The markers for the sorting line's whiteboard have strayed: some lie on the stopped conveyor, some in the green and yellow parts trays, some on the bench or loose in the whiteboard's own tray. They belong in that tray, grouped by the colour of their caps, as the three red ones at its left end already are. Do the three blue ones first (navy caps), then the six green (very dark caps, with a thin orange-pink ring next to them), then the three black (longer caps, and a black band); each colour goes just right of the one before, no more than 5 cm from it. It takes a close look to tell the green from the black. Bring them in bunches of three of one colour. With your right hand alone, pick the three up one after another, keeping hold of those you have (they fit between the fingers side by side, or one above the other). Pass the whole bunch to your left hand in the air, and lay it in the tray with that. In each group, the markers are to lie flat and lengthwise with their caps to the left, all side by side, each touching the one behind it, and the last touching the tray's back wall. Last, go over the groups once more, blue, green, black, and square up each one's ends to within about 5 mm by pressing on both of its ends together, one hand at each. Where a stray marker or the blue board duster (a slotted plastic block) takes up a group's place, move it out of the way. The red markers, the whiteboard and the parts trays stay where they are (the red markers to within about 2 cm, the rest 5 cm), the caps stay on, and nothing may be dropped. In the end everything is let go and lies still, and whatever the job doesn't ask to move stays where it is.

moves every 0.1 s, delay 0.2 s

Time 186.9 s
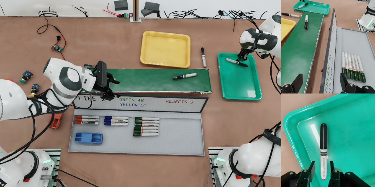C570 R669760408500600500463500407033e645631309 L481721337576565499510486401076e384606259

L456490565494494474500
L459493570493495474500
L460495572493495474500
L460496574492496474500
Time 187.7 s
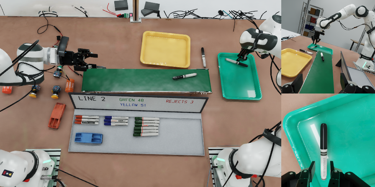C570 R669760408500600500463500407033e645631309 L453710372599513500504470405076e381615286

L491497524497499493500
L496498515497499497500
L499499508497498499500
L500500505497498500500
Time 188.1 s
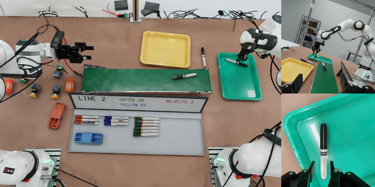C570 R669760408500600500463500407033e645631309 L447709382600501499500468405076e379623297

L500500504496498500500
L499501503496498500500
L499501503497498500500
L499502502
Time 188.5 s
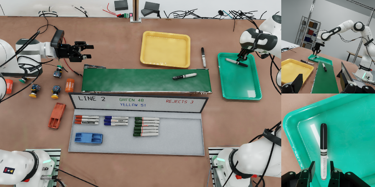C570 R669760408500600500463500407033e645631309 L447708383600500500500468405076e379624298

L499503501
L499503500
L500503499
L501503499
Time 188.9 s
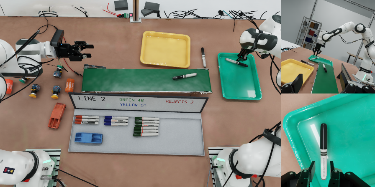C570 R669760408500600500463500407033e645631309 L447708384600499501501466406076e379624298

L501502499
L501501499
hold
hold
